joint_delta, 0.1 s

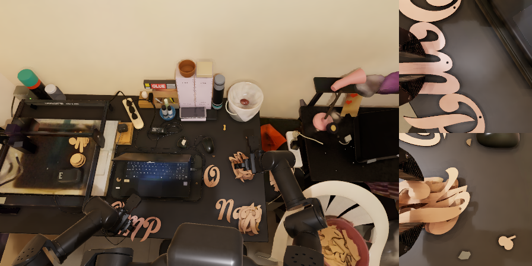R joints -37 -25 33 -66 -64 68 -20, 497 -199 57, 23 17 -96, 15 -98 -14, 61. L joints 4 66 -34 -112 59 64 12, 190 366 25, 0 0 -100, -53 -85 0, 28. Camera 70 9 1344, 43 2 -90, 3 -100 -1

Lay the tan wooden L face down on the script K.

R491508509520509495511490 L496488489514483494492499
